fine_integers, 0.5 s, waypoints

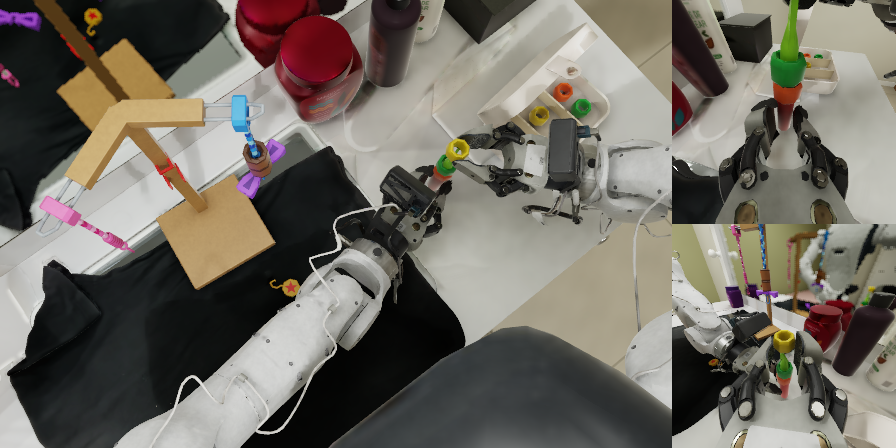R 327 -300 186, 70 70 14, 71 -71 1, 28. L 332 -286 62, 25 -95 -19, -97 -26 2, 20. Camera 211 -7 980, 17 -13 -98, -61 -79 0
32701,-30032,18601,-16143,-6829,-18697,2816,33156,-28631,6236,15618,-11748,12710,2026

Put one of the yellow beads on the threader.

32674,-30004,17146,-16183,-6853,-18667,0,33170,-28694,6266,15643,-11707,12750,0
